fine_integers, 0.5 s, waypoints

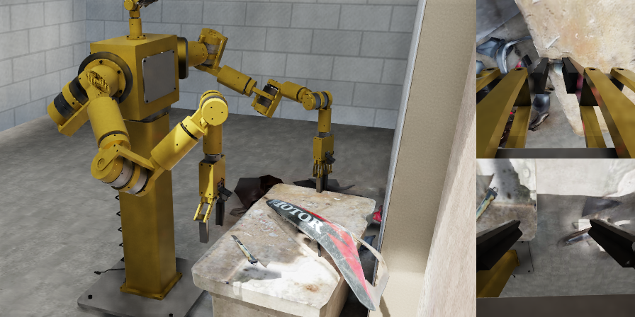R 425 -470 184, -2 0 -100, -2 -100 0, 91. L 567 351 15, 2 -1 -100, -42 -91 0, 20. Camera 941 -1677 886, -32 88 -34, 94 34 0
42527,-47025,18356,-31373,352,327,9100,56707,35080,1459,30633,-6812,268,2015

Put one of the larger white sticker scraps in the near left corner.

42527,-47024,18356,-31383,369,319,9100,56680,35228,4143,30623,-6819,256,1521
